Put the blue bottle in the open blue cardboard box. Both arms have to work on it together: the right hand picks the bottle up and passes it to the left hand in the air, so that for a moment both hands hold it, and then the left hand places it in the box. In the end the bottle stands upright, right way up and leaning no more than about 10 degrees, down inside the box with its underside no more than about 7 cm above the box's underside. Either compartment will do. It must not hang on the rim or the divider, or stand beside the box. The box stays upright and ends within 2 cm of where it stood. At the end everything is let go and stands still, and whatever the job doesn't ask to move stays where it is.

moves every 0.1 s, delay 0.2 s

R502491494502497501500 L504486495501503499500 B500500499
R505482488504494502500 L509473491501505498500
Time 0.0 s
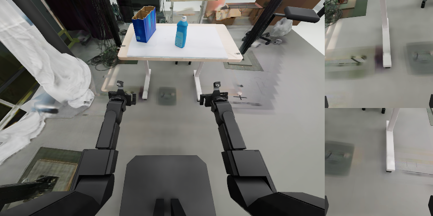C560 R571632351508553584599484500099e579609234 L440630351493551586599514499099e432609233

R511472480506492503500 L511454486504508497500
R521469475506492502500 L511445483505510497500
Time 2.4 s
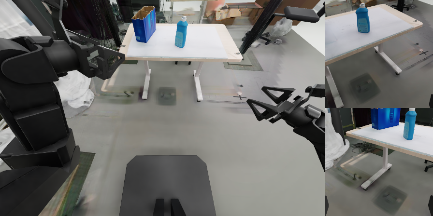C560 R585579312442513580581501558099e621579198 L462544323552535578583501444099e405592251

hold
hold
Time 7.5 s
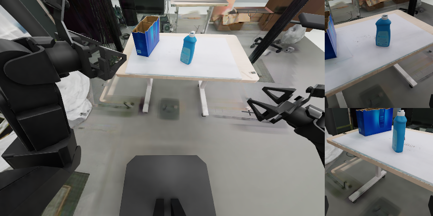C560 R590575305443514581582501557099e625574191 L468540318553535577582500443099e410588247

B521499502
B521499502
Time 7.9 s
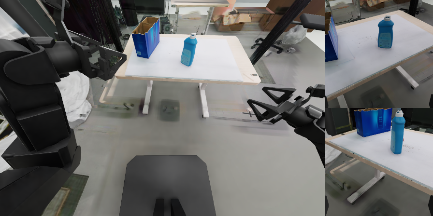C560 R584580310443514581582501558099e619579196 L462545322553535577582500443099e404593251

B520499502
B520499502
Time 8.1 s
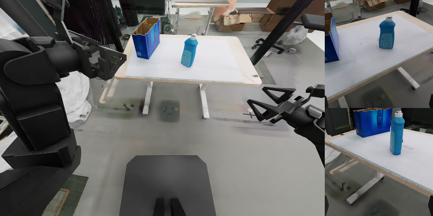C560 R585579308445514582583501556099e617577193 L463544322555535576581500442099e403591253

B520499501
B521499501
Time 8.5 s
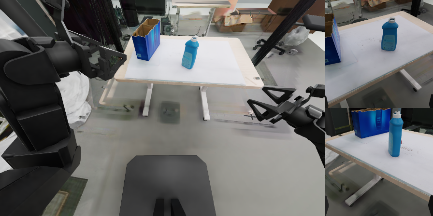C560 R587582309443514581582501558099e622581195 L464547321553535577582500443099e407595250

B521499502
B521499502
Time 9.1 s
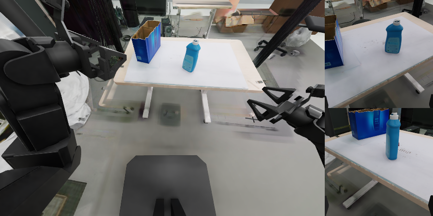C560 R588581312442514581581501558099e624579198 L466546323553535578583500444099e409593252

B520499502
B521499502
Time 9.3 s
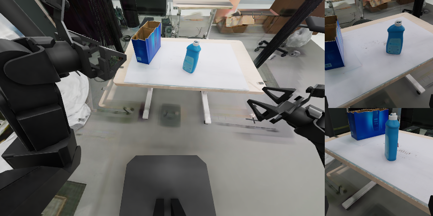C560 R587575309443514581581501558099e622574195 L465540320553535578583500444099e407588249

B521499502
B521499502
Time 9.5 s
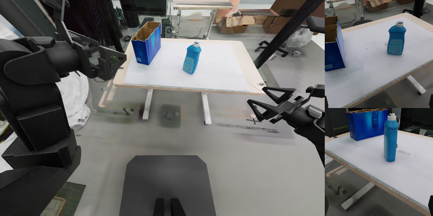C560 R587575309442514581581501558099e622574195 L465540320553535578583500444099e407588249

B521499502
B521499502
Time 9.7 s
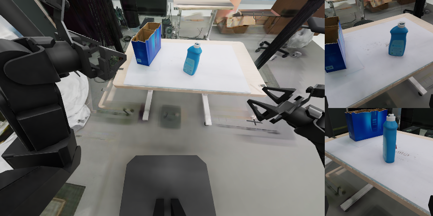C560 R588577310443514581582501558099e623576196 L466543322553535577582500443099e408590251

B521500501
B520500501
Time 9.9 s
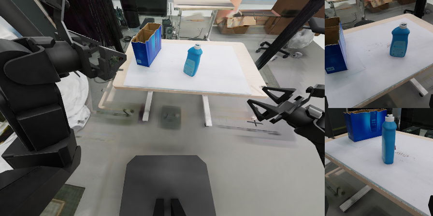C560 R587579309443514581582501558099e622578195 L464545320553535577582500443099e407592250

B520500502
B520500502
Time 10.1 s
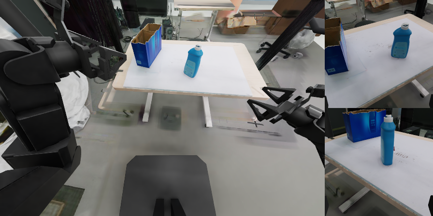C560 R589577310444514582582501557099e622575196 L466542323554535577582500442099e408590253

B521500502
B521500502
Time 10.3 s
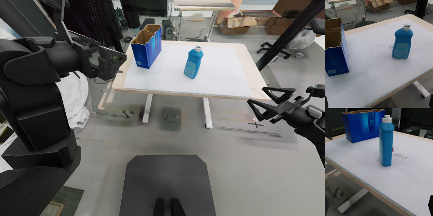C560 R587577308443514581582501557099e622575194 L465542320553535577582500443099e407589250

B521500502
B521500502
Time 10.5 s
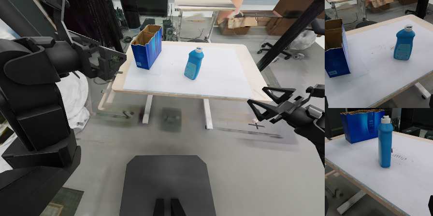C559 R588576311442514580581501558099e624574197 L466541322552535578583500444099e408588251

B521500501
B521500501
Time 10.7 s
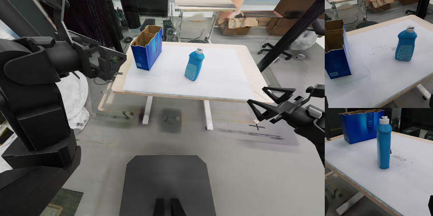C559 R585578312443514581582501557099e619577198 L463544324553535577582500443099e405591254

B520500501
B520501502
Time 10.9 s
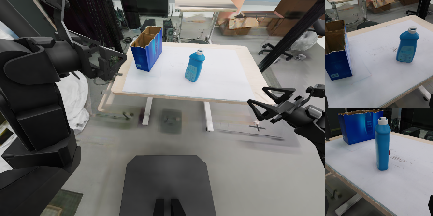C560 R586577312443514581582501558099e621576198 L464542324553535577582500443099e406590253

B520501502
B520501502
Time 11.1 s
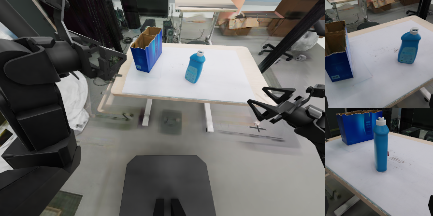C559 R588577311444514582583501556099e621576196 L466542324554535577582500442099e407590255

B521501502
B521500502
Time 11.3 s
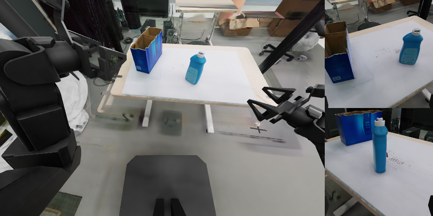C559 R586579309443514581582501557099e620577194 L463544321554535577582500443099e405592251

B521500502
B521500502
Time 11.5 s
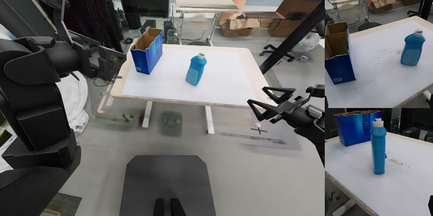C560 R587581314442514581581501558099e623579200 L465546325553535578583500444099e407594254

B521501501
B521501501
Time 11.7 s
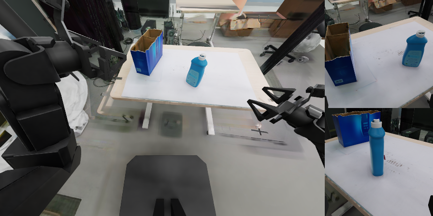C560 R589578311443514581582501558099e624577196 L466543322553535577582500443099e409591252

B521501502
B516501501
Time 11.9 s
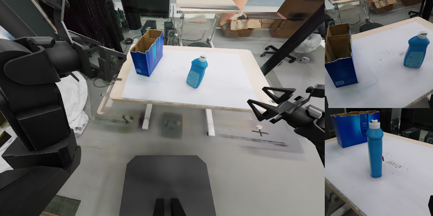C560 R591575310443514581582501557099e625573196 L468540323553535577582500443099e410588252

B510501501
B506501501
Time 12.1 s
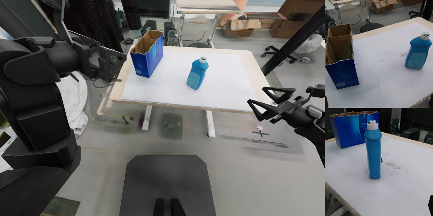C560 R588577310443514581582501558099e623576196 L465542322553535577582500443099e408590251

hold
hold
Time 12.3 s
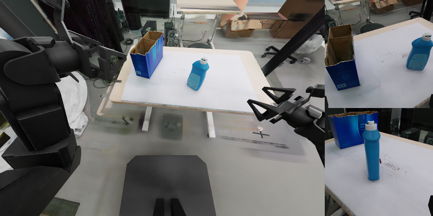C559 R589577314442514581581501558099e624575200 L466542325553535578583500444099e409589254

hold
hold
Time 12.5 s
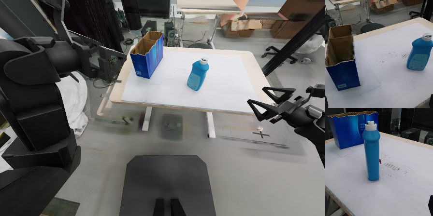C559 R589577314442514581581501558099e624575200 L466542325553535578583500444099e409589254

hold
R494504508 L505500503498504503500
R488508515501499501500 L511501506497507505500
R479512523501497503500 L517498511497511507500e476468526
R478518527501497503500 L517500515495512509500e471460530
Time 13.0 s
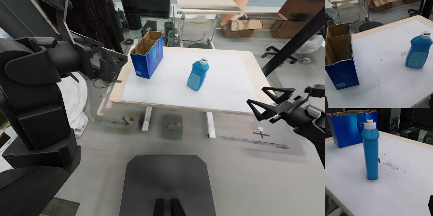C559 R588577315442514580581499558099e624576202 L468542325554537576581501441099e408588256

R486516518500499504500 L504503512496506510500
R485516518499499505500 L507500513496505507500
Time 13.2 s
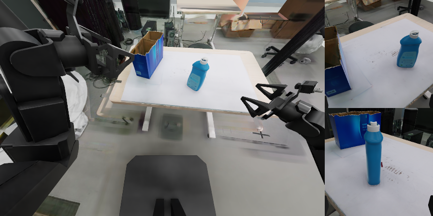C559 R584578320440513579579497561099e624578207 L473542326560540569575503434099e405584260

R481518522500499503500 L516503511495510508500e487469524
R482515520500499503500 L514498512497508505500e482464521
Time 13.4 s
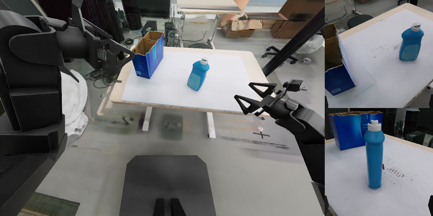C559 R582580322439512579579498561099e623581210 L473541328559544568573507432099e401578264

R481516520499498504500 L505501513497506508500
R481519523500498503500 L509504512495508509500
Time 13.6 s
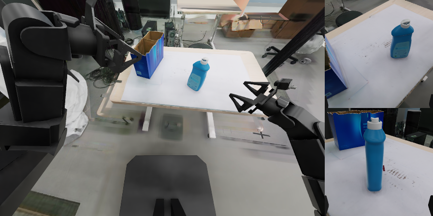C559 R578583327439511578578498562099e621584215 L479542329564549559565507424099e400573269

R482515521500499504500 L511500513496506506500e494469521
R482515517499499504500 L512496512497506504500e492466520
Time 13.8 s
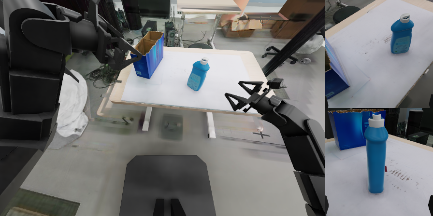C559 R575586330437511577578497563099e619586218 L479543331562555556561510422099e397567272

R484515516499498503500 L506503509496506508500
R484512517500498504500 L504501512497504507500
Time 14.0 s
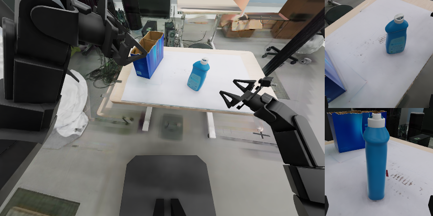C559 R573587333437509577577498564099e617588222 L483542332565556552557509419099e397564276

R486511514499499503500 L506500510497504504500e496474512
R490509508 L505500506498503501500e491473507
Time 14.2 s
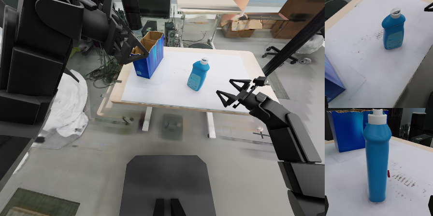C559 R570589336436508576576498565099e615589225 L484542334563562547552511416099e396557280

R490507507 L499500506499501504500
R491508508 L495502507498500504500
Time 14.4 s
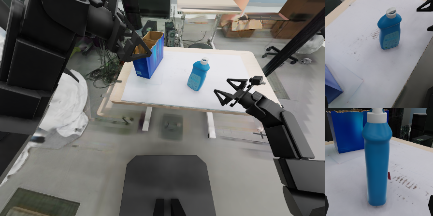C559 R569591338435508576576499565099e614590228 L487542334565563543548510413099e396553282

R489507509500499502500 L501499507498502502500
R489507508 L502499506498502502500e495479505
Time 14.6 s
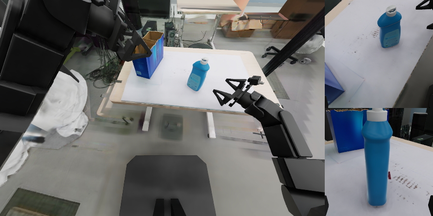C559 R568591339435508576576499565099e614591228 L486543335563565543548511413099e395550283

R489507508 L503499506e495476506
R489507508499499503500 L500499505499501503500
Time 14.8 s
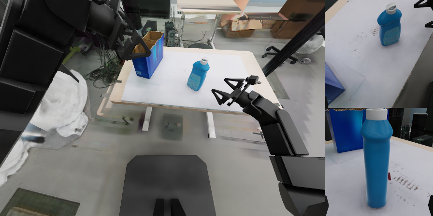C559 R567592340435508576576498565099e613591230 L487543335563566540546510412099e395548284

R489506507499499503500 L496500506
R492505504 L497500505
